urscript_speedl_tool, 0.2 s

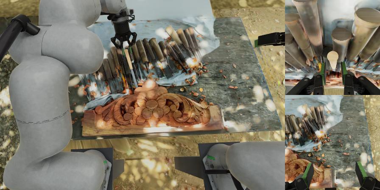R 411 456 346, -3 87 49, 100 0 5, 88. L -85 792 543, 14 87 -48, 95 1 30, 34. Camera 862, 0 94 34, 100 0 0

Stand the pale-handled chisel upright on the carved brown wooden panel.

speedl(in_tool([0.000, 0.000, 0.000, 0.00, 0.00, 0.00]), a=5) # right
rq_move(0) # right
speedl(in_tool([0.015, 0.000, 0.023, 0.00, 0.00, 0.00]), a=5) # left
rq_move(157) # left
